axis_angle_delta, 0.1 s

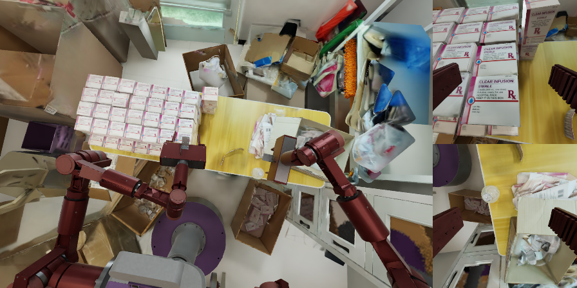R 494 -332 258, -1 0 -100, 99 -11 -1, 92. L 542 30 256, 73 15 -66, 8 -99 -13, 91. Camera 428 -113 1022, 13 2 -99, 16 -99 0

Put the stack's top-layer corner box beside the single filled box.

right position: 0.0 0.0 0.0; gripper: 9.2
left position: -2.1 0.9 -0.1; rotation: 0.97 0.23 -0.06 0.6; gripper: 9.2
